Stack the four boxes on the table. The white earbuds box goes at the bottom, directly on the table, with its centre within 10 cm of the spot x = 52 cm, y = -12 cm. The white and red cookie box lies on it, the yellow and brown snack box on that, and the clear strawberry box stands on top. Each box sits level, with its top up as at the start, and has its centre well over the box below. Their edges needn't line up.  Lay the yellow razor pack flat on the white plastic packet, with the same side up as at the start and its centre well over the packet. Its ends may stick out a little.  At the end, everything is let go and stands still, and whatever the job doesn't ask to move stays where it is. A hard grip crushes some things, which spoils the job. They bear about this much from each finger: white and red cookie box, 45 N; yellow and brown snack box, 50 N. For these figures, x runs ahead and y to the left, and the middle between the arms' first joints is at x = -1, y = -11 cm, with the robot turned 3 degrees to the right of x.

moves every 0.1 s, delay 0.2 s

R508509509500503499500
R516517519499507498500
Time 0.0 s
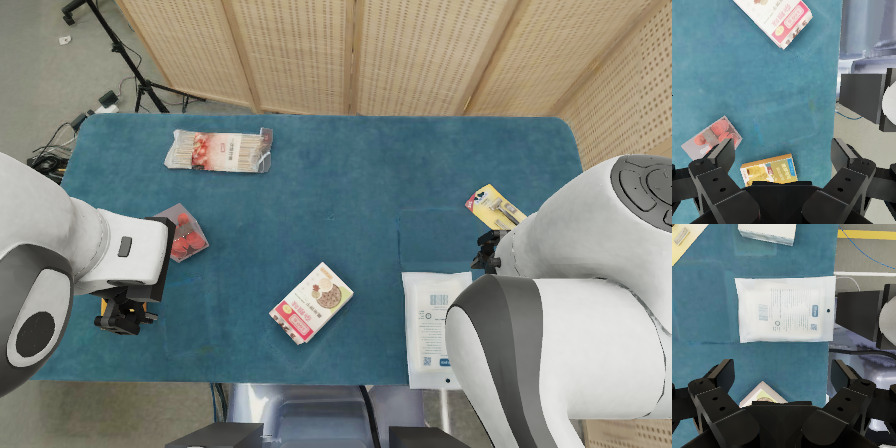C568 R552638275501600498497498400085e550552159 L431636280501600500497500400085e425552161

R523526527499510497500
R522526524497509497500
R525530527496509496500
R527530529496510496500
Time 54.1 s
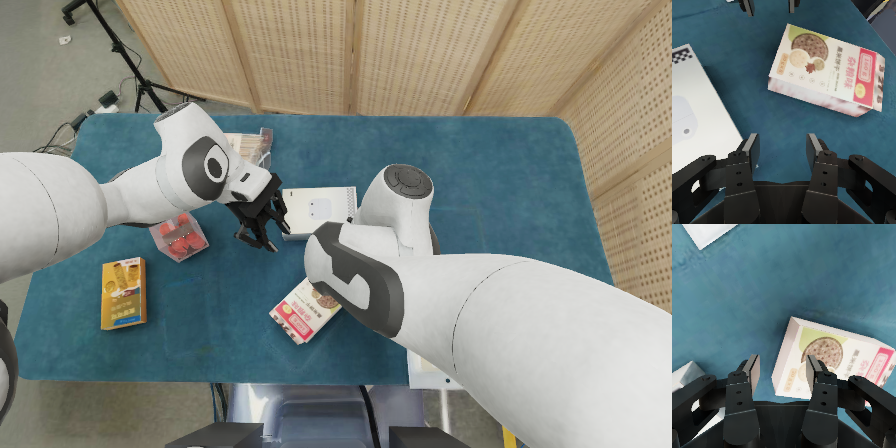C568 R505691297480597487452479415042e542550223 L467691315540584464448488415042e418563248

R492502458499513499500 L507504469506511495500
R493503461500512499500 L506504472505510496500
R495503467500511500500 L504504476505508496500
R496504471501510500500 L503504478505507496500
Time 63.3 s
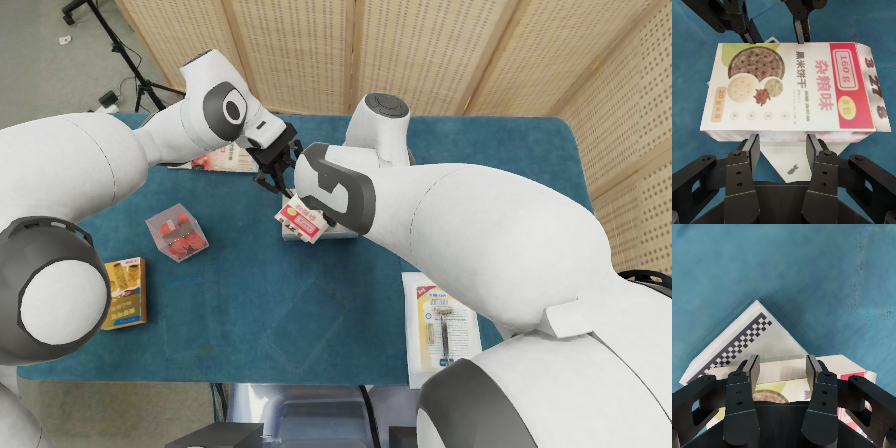C568 R500692331479597488438477425042e537563244 L476691349545583468437504423042e419583266

R481497520 L525508488492500501500
R481497520 L525509488492500501500
R482497520 L525509488492500501500
R482500520 L525512488492500501500
R482503520 L525516488492500501500
R482506520 L525519488492500501500
R481508520 L525521489493500501500
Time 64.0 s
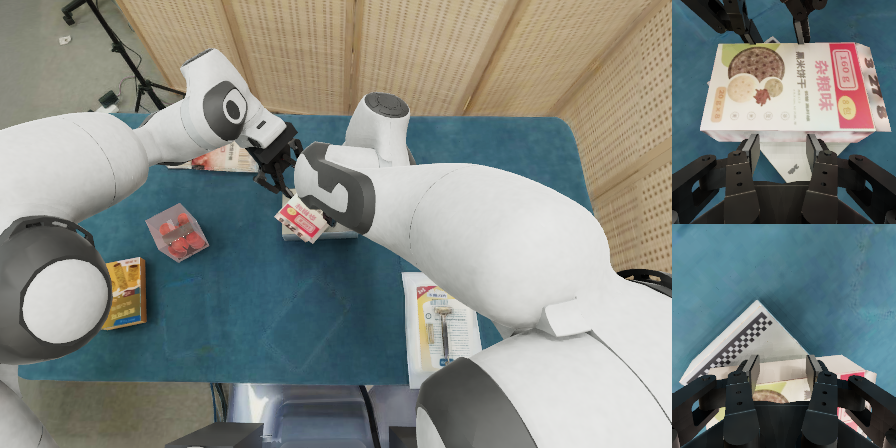C568 R499692331479597487438477425042e537564245 L476691349545583467437504423042e419584267

R481509521 L525522489493500501500
R481509522 L525523490494500501500
R484511520 L522523493494501501500
R486515517 L520524494494501501500
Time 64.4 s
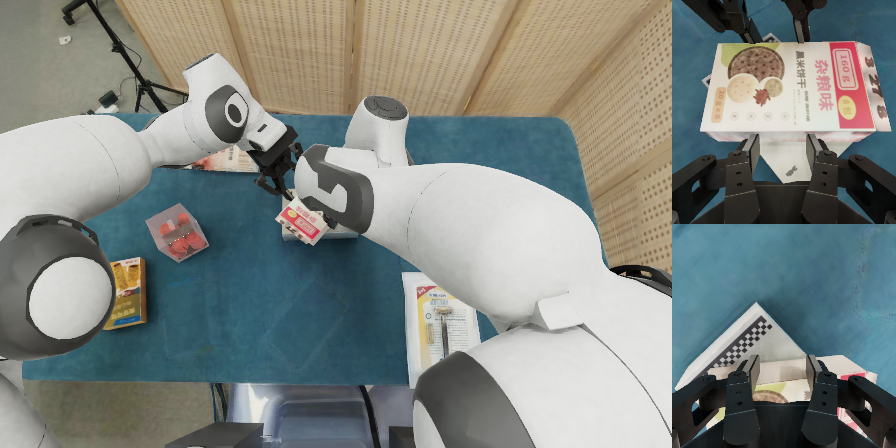C568 R500693331479597487439476425042e537564245 L476694349545583467437503422042e419585267

R493515512500499500500 L512522500496500503500
R500516507498498498500 L505520505499499504500
R510512499498498498500 L494516513499499504500
R521507490498498498500 L484510521499499504500
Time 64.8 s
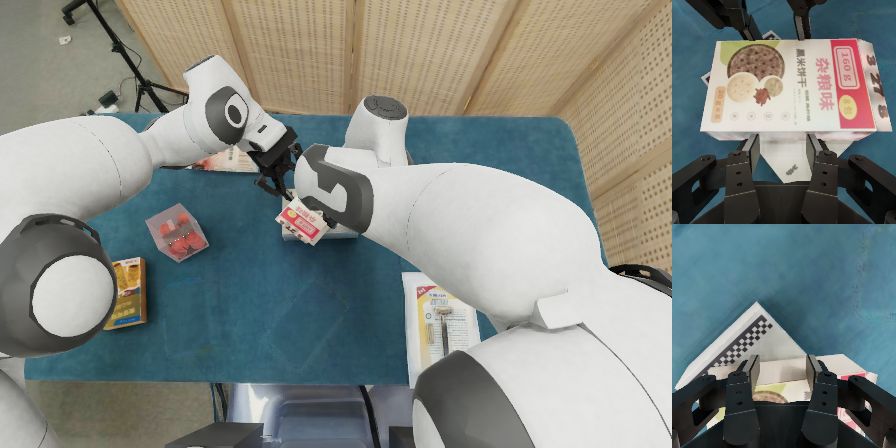C568 R500694331479597487439476425042e537564245 L476694349545583467437503422042e419585268

R516485489499496498500 L476489514498497505500
R509462489500494498500 L470469505498494505500
R497450489501493499500 L465465491497493506500
R488448486501492498500 L461465480497491506500
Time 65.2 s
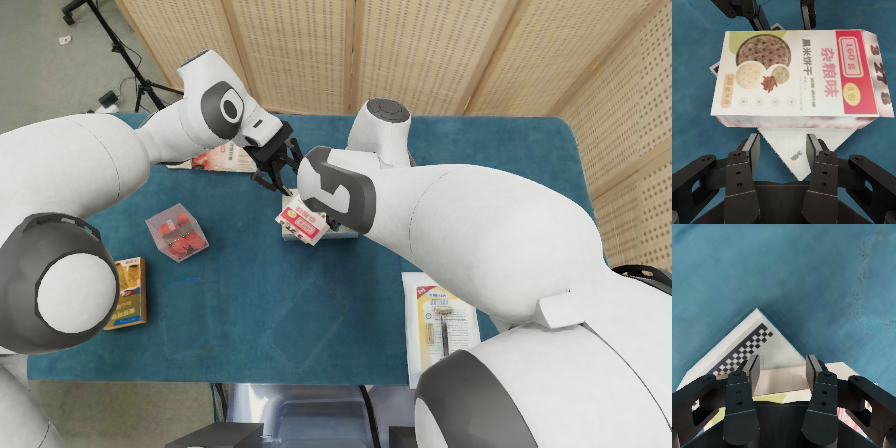C568 R501693330479597486441476423042e538563244 L472691353546583469439504421042e418584267

R482454483501491498500 L459471471497491506500
R488472484500493497500 L469483471496493505500
R485483483500493496500 L468490470497492505500
R482489483500493496500 L467495470497491504500
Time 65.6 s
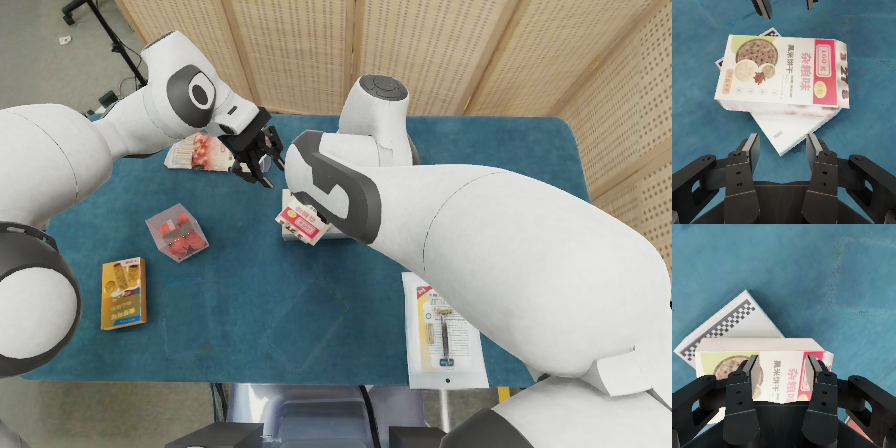C568 R494677327478597488447477418042e538558237 L461680350545585472445502417042e415576260

R476489483500492496500 L463496470498490504500
R482491486500494495500 L468498475498492504500
R480491486500494495500 L466497475499492504500
R478492486501494495500 L465497474499492504500
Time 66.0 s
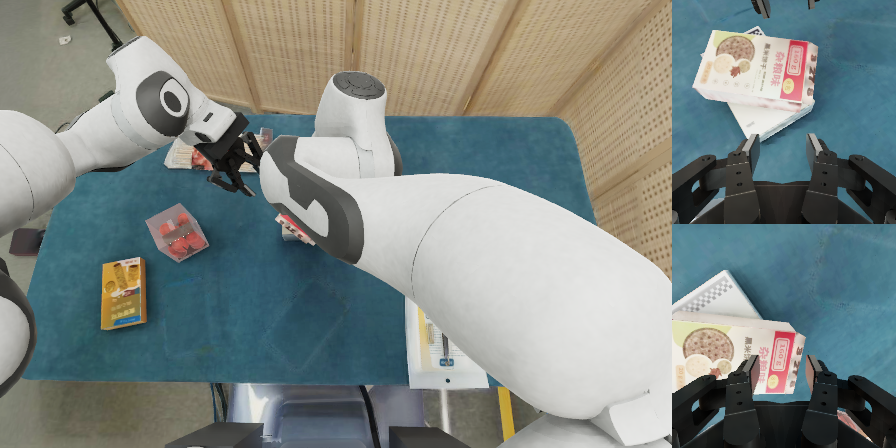C568 R484673323478597488454479414042e537556233 L452677343546585475452500412042e413568253

R473492486501493496500 L461497472500492504500
R480494489501495496500 L468498476499494503500
R478496490501495496500 L466498475500494503500
R476497492502495496500 L465499474500493503500
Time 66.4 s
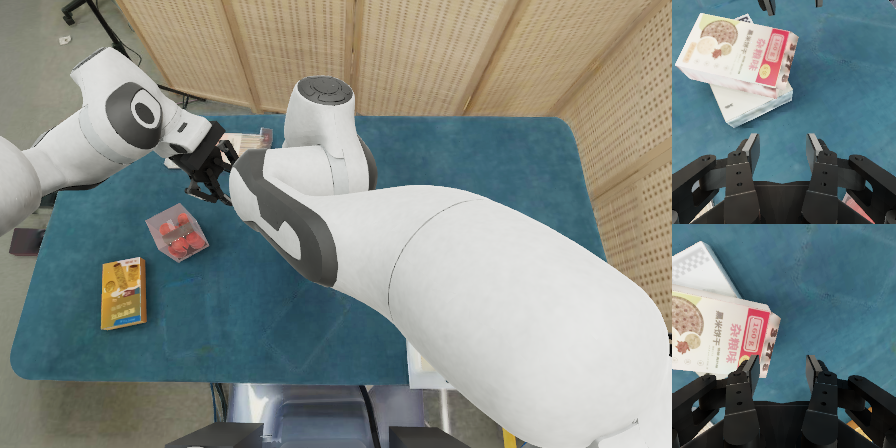C568 R475671319479597487461480410042e535555232 L442676337545586478458499409042e412562246

R470498492502494496500 L462500472500492503500
R476499496502495496500 L469500477500493503500
R473500497503495496500 L467500476500493503500
R471503498503495496500 L466500476500493503500
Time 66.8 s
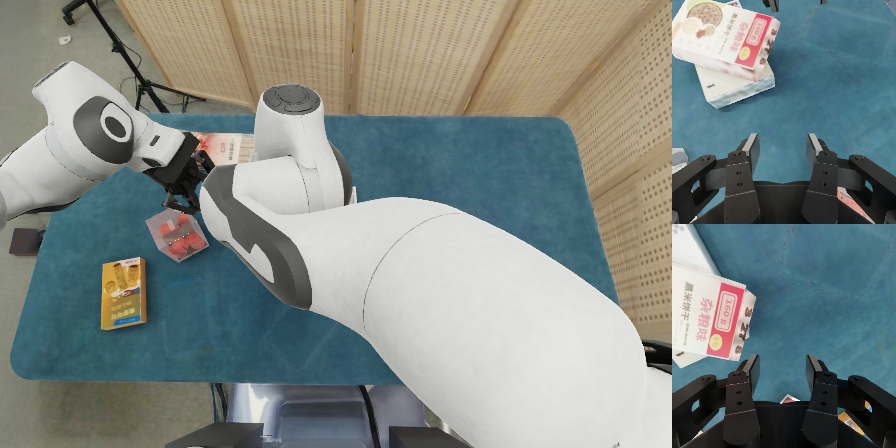C568 R465669314480597487468481407042e533555230 L432675331545587482465499406042e412558240

R466505498504494497500 L462500473500492503500
R472506501503496497500 L470501478500494502500
R470508501503495497500 L468501477500493502500
R468510502503495497500 L467501476500493502500
